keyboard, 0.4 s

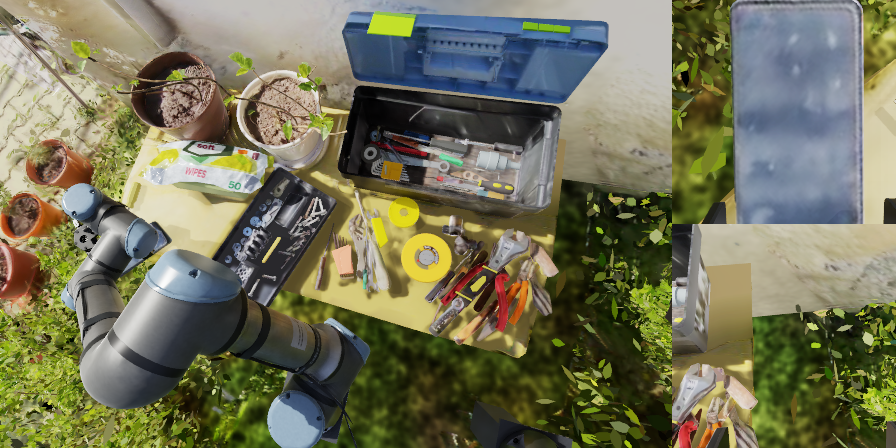R 466 694 9, 11 87 47, 97 0 -24, 88. L -657 1092 194, -13 99 -9, -57 0 82, 87. Camera 1118, -11 97 20, 99 11 0

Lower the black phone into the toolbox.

L> a1 f11 s1
